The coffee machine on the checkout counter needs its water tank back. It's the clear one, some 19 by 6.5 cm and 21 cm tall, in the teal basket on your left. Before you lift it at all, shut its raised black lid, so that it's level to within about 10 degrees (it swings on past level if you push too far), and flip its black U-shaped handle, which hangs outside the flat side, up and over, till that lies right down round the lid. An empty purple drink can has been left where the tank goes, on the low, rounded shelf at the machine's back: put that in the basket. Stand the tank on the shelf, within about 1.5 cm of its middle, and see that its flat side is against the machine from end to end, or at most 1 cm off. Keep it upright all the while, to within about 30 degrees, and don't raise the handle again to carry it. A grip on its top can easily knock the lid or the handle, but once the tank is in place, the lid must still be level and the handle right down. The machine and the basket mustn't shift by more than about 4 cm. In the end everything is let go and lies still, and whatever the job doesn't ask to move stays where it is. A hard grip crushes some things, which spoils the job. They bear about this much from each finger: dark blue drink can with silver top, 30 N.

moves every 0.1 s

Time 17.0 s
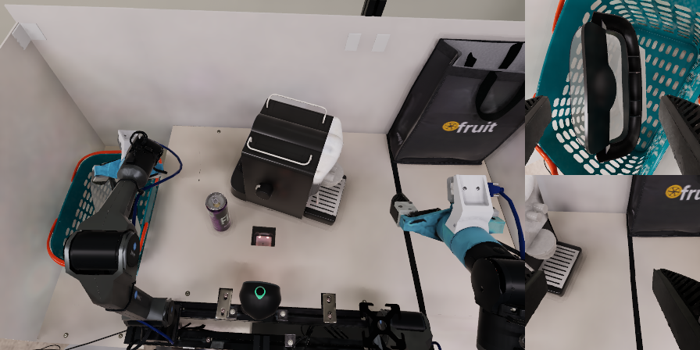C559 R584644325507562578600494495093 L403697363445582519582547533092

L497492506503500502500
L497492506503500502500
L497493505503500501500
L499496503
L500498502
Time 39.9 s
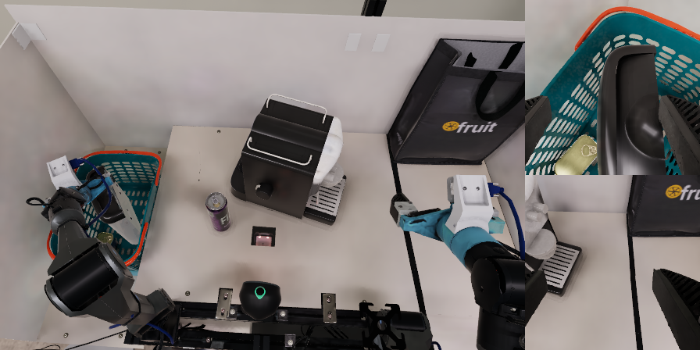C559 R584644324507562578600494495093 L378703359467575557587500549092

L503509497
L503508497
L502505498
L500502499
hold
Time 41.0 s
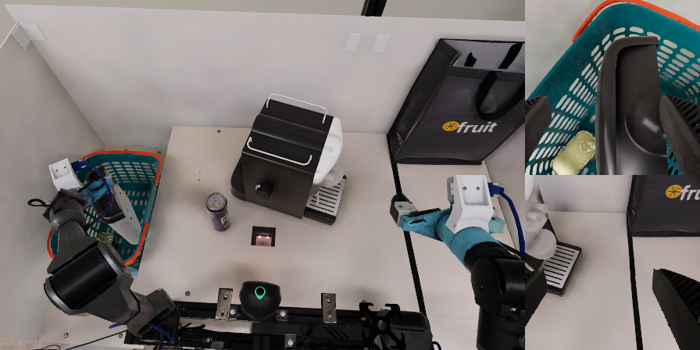C559 R584644324507562578600494495093 L378705359468577556587500550092

L500503500
L500503500
L501502500
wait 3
L501496498
L502491497
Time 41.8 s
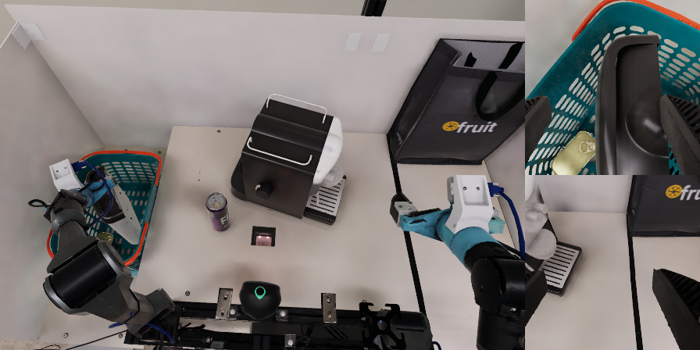C559 R584644324507562578600494495093 L378706359468577556587500550092

L510491488497500499500
L515492481496500498500
L514495481496500498500
L513501482497500498500
L512504484497500498500
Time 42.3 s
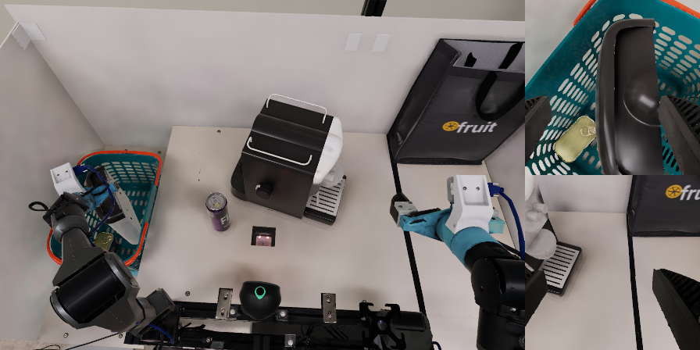C559 R584644324507562578600495495093 L382704353469579553586500550092

L511504485
L508502489
L506502491
L505503492
L505504492
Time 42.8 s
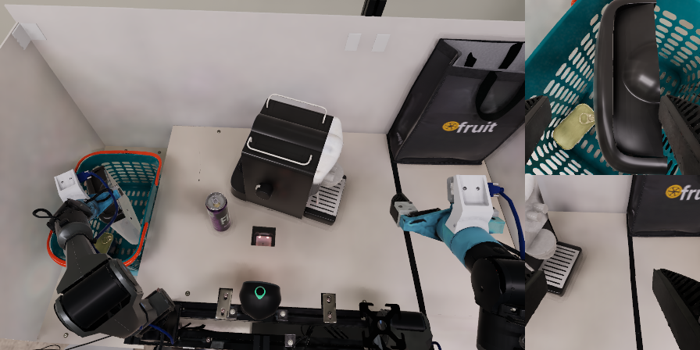C559 R584644324507562578600495495093 L385706349470580552586500551092

L503503495
L502505497
L501506498
L501507497
L502507497
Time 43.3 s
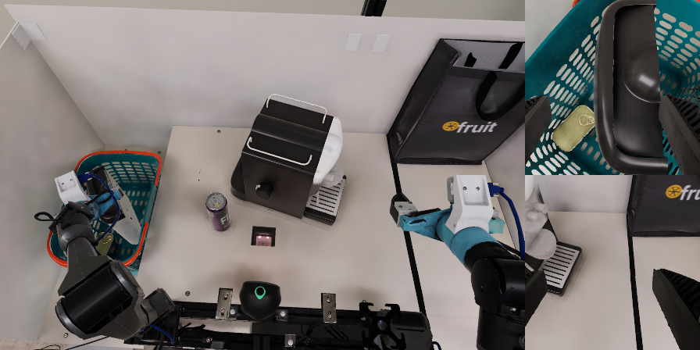C559 R584644324507562578600495495093 L385706349469579553586500551092

L502507496
L502506496
L502506496
L503507496
L502506496
L502506496
L502506496
L502506496
L503505497
L504505497
L504505498
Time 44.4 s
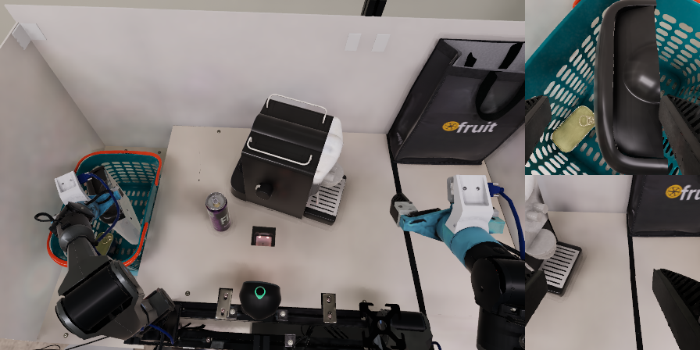C559 R584644324507562578600495495093 L385706349469579553586499551093

L505504499
L505504499
L505504499
L505504499
L505504499
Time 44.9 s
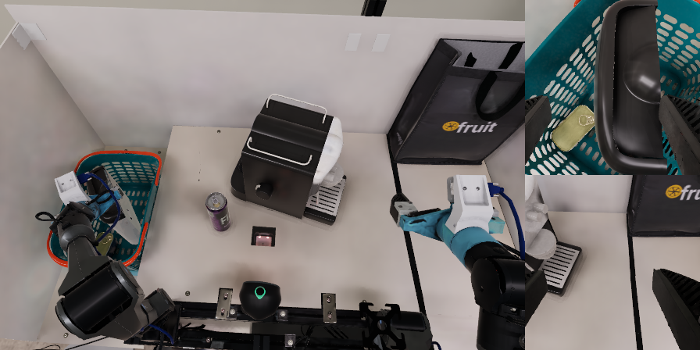C559 R584644324507562578600495495093 L385706349468579553585499552093

L505504499
L505504499
L505504499
L505504498
L505504498
L505504499
L505504499
L504504499
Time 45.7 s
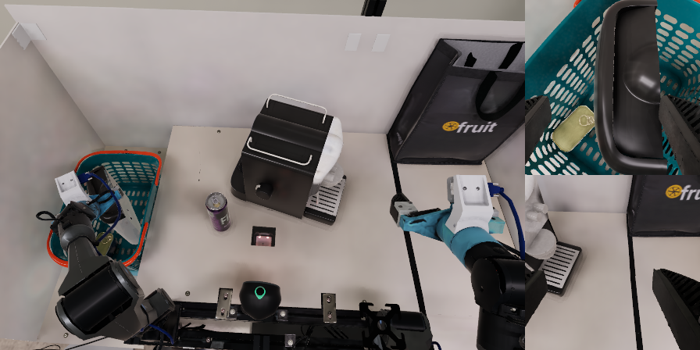C559 R584644324507562578600495495093 L385706349468579553585500552093

L504504498
L505504499
L506504499
L506504500
L506504500
L505504499
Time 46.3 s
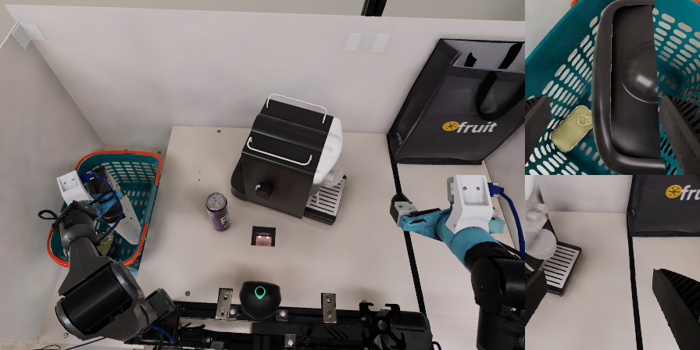C559 R584644324507562578600495495093 L385706349468579553586500552093

L504503499
L503503498
L503503498
L503504498
L504504498
L503503499
L503503499
L504503498
L504504498
L503503499
L503503499
L504504498
L503501498
L501499497
L501497497
L501494497
L503493499500501498495
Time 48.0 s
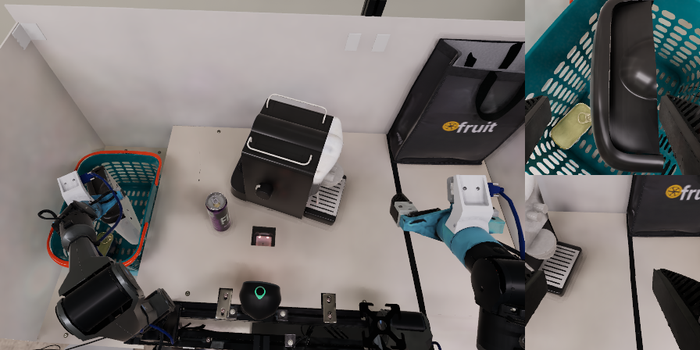C559 R584644324507562578600495495093 L387707348470581551586500551092

L503491501501501497495
L499486507506499497490
L499485511509498496490
L497483512509497497490
L497485511508497497490
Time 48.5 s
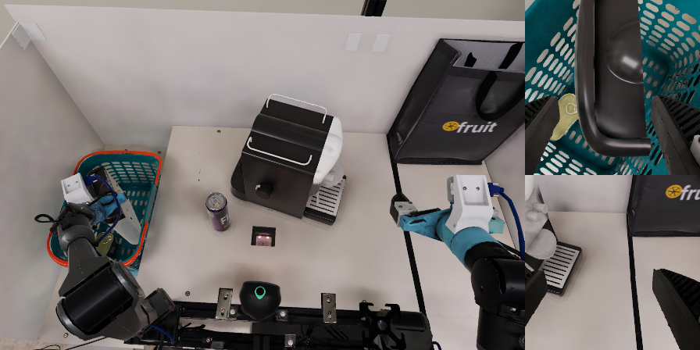C559 R584644324507562578600495495093 L390708348477582552588494548078

L498488511508497497490
L496488510507497498490
L495490509506498499490
L495492507505497500490
L494492506504497500490
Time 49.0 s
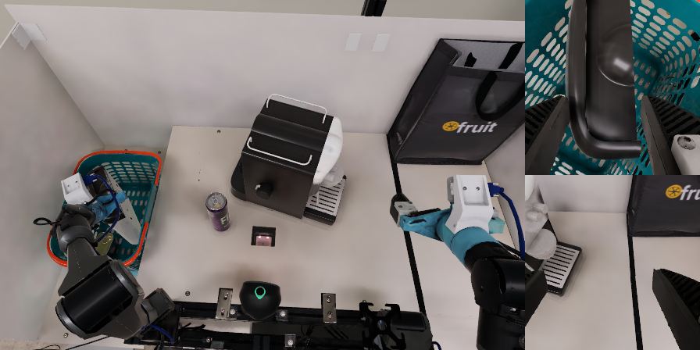C559 R584644324507562578600495495093 L392708349480582554587489548060

L493491506504497501490
L492489506505497501490
L493489506505497501490
L493490506504498501490
L494490507504497501490
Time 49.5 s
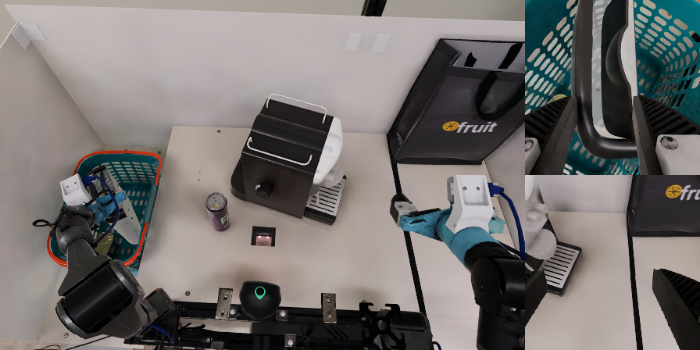C559 R584644324507562578600495495093 L391708349480581555587488549045

L494490506504498501493
L494491505503498501494
L495492505502499501495
L495493504
L496495503
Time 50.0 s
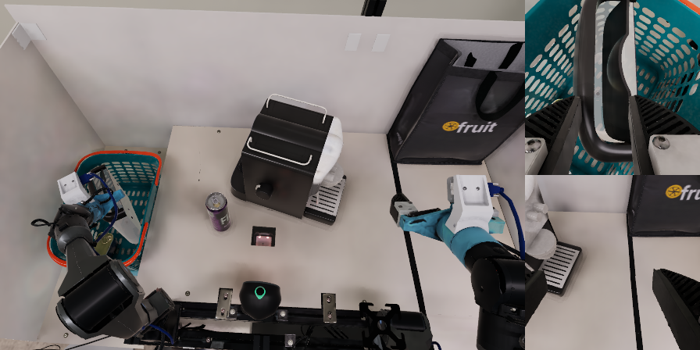C559 R584644324507562578600495495093 L390707350479580556586487549038

L498497501
hold
hold
hold
hold
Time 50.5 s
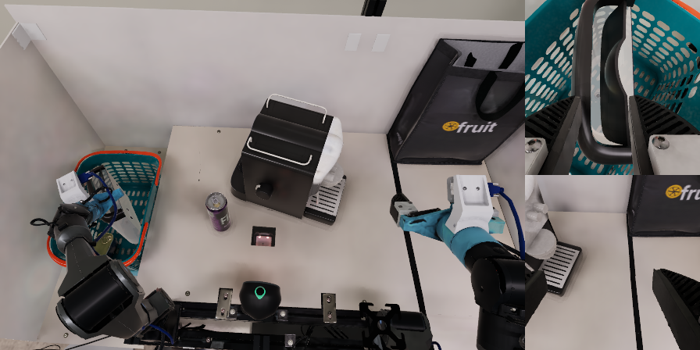C559 R584644324507562578600495495093 L390706351479580557586487550038

L501499500501500500495
L501498501501500500495
L502498501501500500482
L502498501501500500484
L503499502501500499480
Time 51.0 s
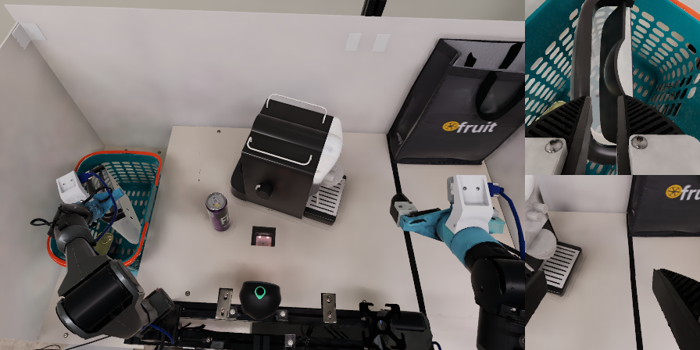C559 R584644324507562578600495495093 L390706351479579557586487550016

L503499502501500499487
L503501502501500499488
L503502501
L503503501
L502505500
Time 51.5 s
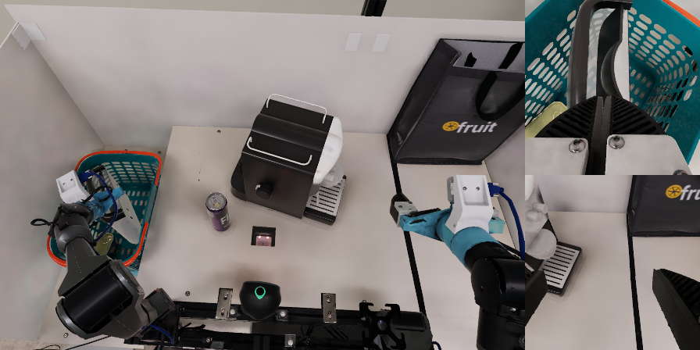C559 R584644324507562578600495495093 L390705351480579558585485550000

L502505500
L502505499
L502505498
L502505498
L502505498
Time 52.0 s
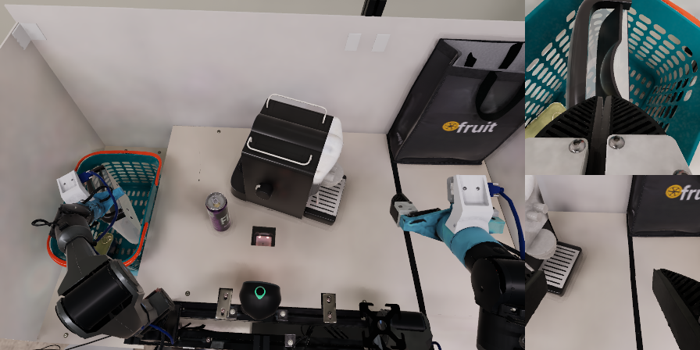C559 R584644324507562578600495495093 L391706352480579558585485550000

L502504499
L501502499
hold
hold
hold
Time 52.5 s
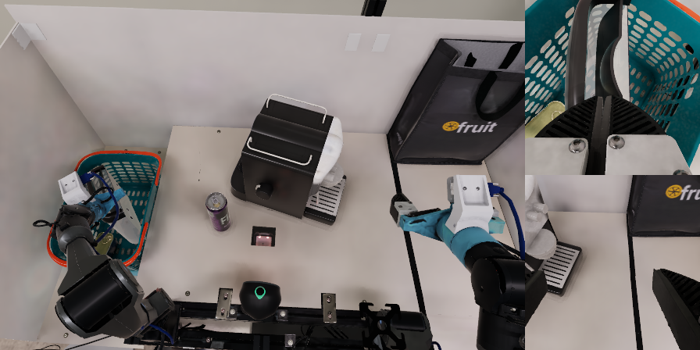C559 R584644324507562578600495495093 L391707351480579558585485550000

L500502500
L500504501
L500505501
L500505501
L500504500
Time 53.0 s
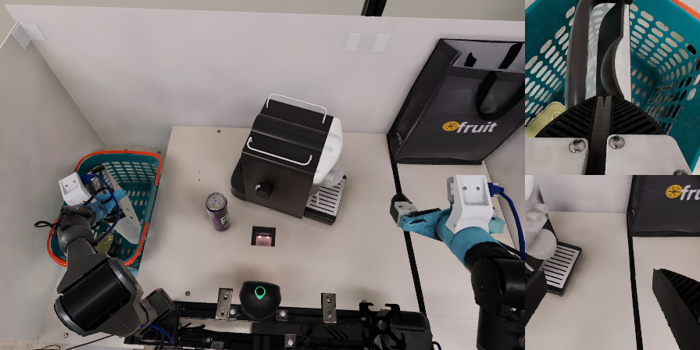C559 R584644324507562578600495495093 L391708352479579558585485550000

L501504500500501501500
L502504500499501501514
L502505499498500501506
L503505499498500501505
L504508497497500501500
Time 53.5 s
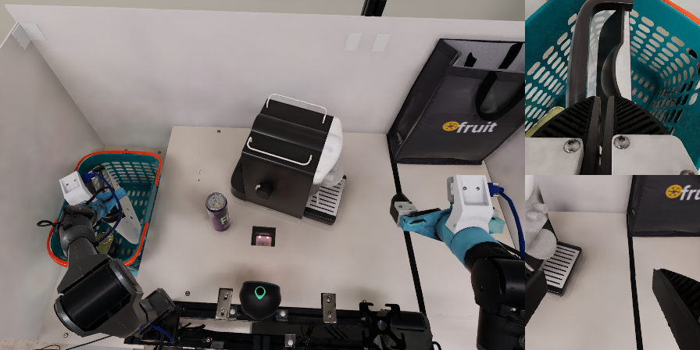C559 R584644324507562578600495495093 L390707353476577559585488550004

L504507497496501501505
L505508497496501501505
L506508496496501500506
L506508496497501499505
L507509496497501498507
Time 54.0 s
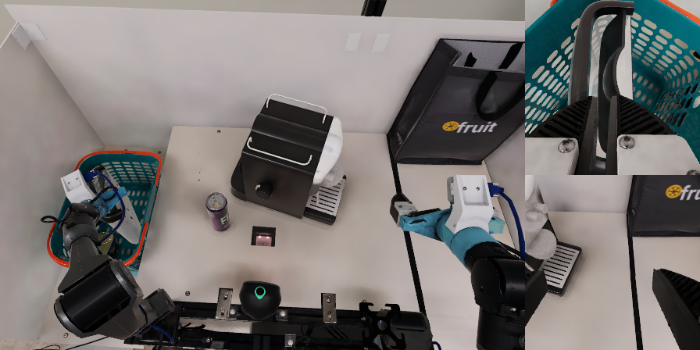C559 R584644324507562578600495495093 L389707353473577558586491551010

L507509495497502497506
L506509495497501497508
L506509495497502497505
L506508496497501497500
L505507496498501498500
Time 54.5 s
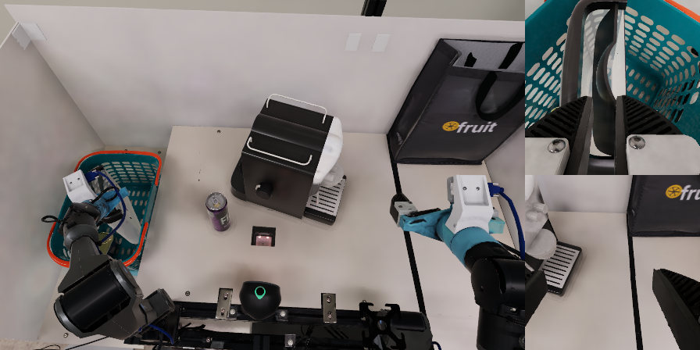C559 R584644324507562578600495495093 L391708353475578558586490550018

L503505497
L502505497
L502505497
L502505497
L502505497
L502505497
L502500497
L502496497
L502490497
L501483498
L498481503499501503500
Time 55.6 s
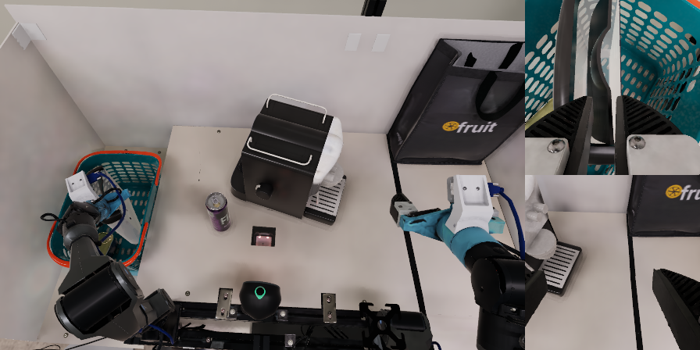C559 R584644324507562578600495495093 L393708351479581555586490549018

L493479508499501506500
L489478515497503511500
L487476522495505515500
L485477528495507518509
L484479531495508520509
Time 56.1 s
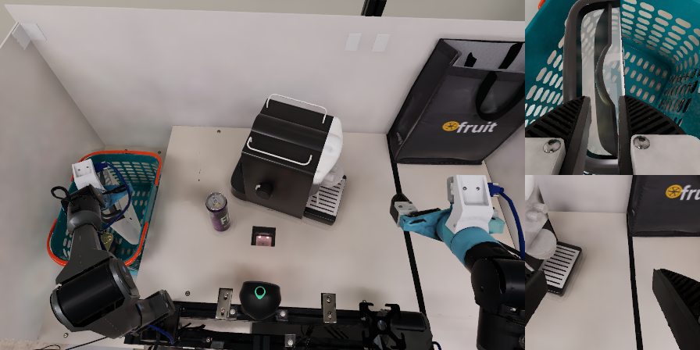C559 R584644324507562578600495495093 L391706355471583547590508542024

L484483533496509520511
L485484535496510520507
L486485536497510520509
L486485537499510519506
L490485529501506513500
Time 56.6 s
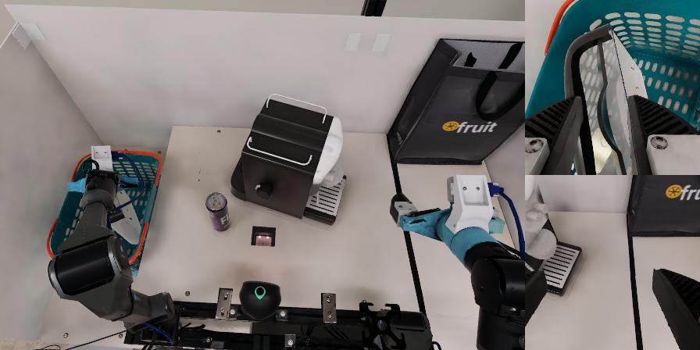C559 R584644324507562578600495495093 L387707364458580543590533527037

L491487526503506511500
L492488525504506510500
L493490525505506510500
L495487523506505507500
L497488521506504505505
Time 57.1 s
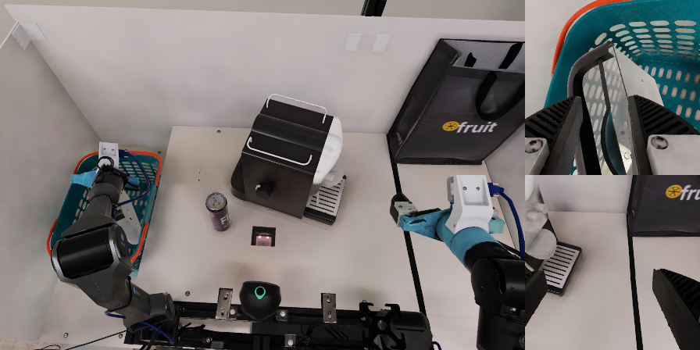C559 R584644324507562578600495495093 L384709369451576543587546519038

L498490519506504504505
L499492519506503504500
L499493518506503504500
L500492515505503503500
L501493512505502501500
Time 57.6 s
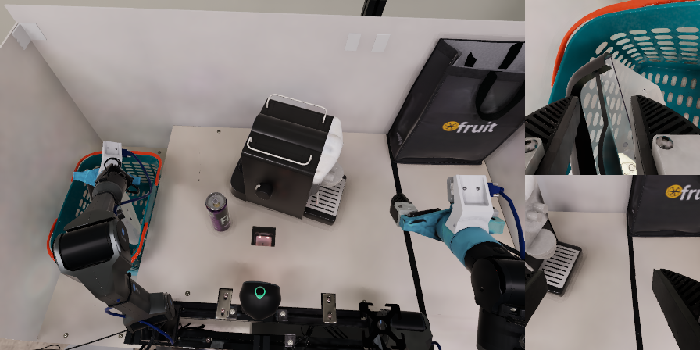C559 R584644324507562578600495495093 L383710372449573546585549518041

L501494511505502501500
L501493510505502500500
L502491510505501500500
L501490510504501500500
L501489510505501500500
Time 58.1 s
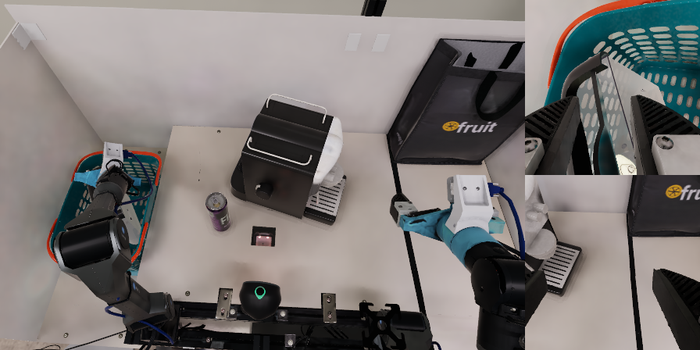C559 R584644324507562578600495495093 L383711372449572546585549517041

L501488510505501500500
L501488510505501500500
L501489509504501500500
L500489508504501500500
L500491506503501501500
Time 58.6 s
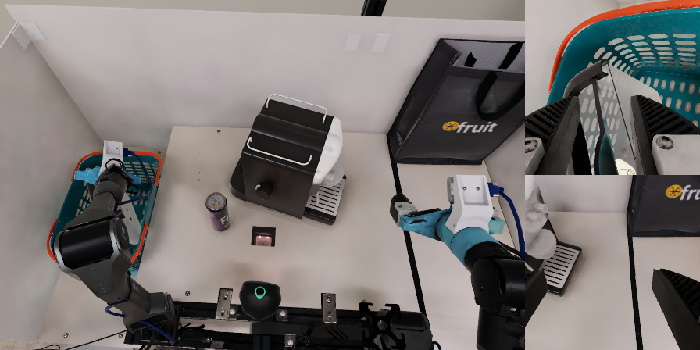C559 R584644324507562578600495495093 L384710374449571548585549518041

L500494503
L500497501
hold
hold
hold
hold
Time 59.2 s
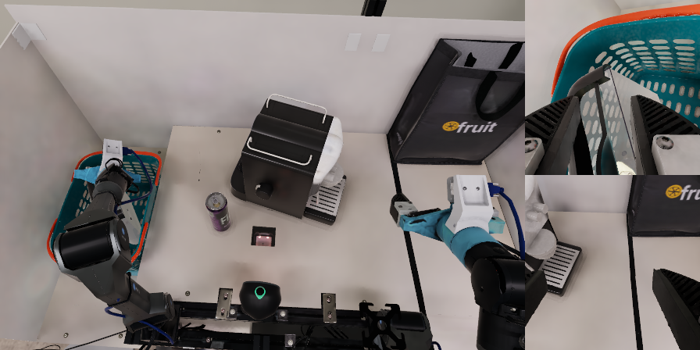C559 R584644324507562578600495495093 L384709375449571549585549518041

L500503500500501501500
L500507500499502503500
L500508499499502502500
L501512497
L501516495
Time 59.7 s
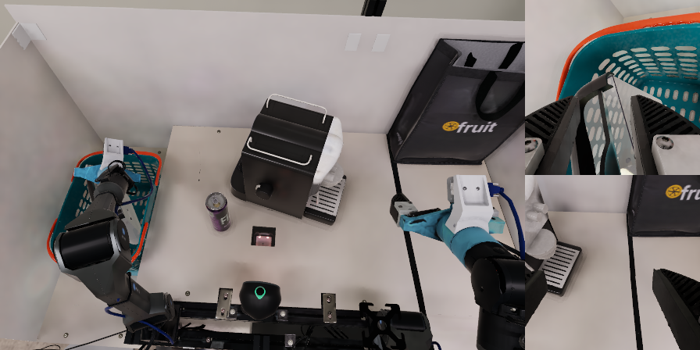C559 R584644324507562578600495495093 L383708376448568552584551517041

L500517494
L500517494
L500517494
L500516494
L500515494
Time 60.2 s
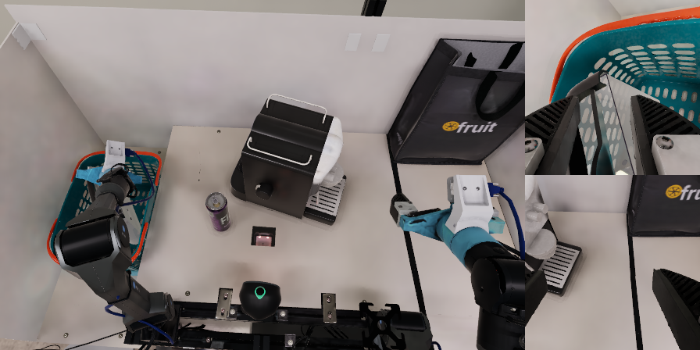C559 R584644324507562578600495495093 L384710376448568552584551517041

L500513494497499499493
L499512493497499499493
L500511493497499500492
L500511493
L500511493
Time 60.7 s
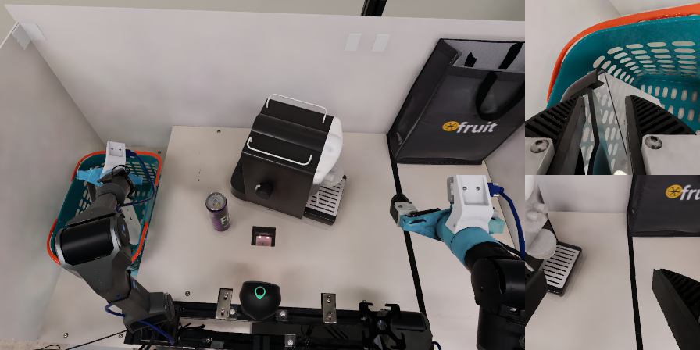C559 R584644324507562578600495495093 L384711376448568552584551517032

L500509495
L500508496
L500507496
L501507496
L501506497
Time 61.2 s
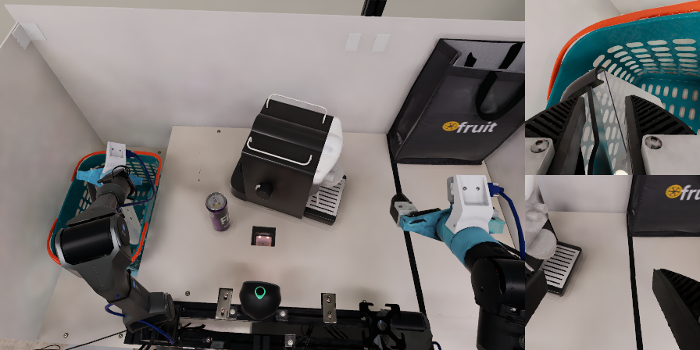C559 R584644324507562578600495495093 L383712376448568552584552516032

L501505497
L501504498
L501504499
L501503499
L501503499
L501503499
L501503500
L501501500
